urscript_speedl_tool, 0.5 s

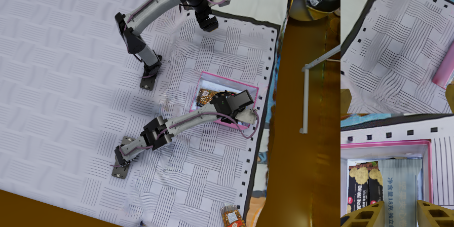R 295 957 186, 50 87 1, -27 17 -95, 30. L 156 776 554, 50 86 13, 26 0 -96, 94. Camera 1097, 0 98 20, 100 0 0

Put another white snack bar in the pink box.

speedl(in_tool([-0.153, -0.079, 0.131, -0.12, -0.22, -0.16]), a=5) # right
rq_move(183) # right
speedl(in_tool([0.000, 0.000, 0.000, 0.00, 0.00, 0.00]), a=5) # left
rq_move(0) # left
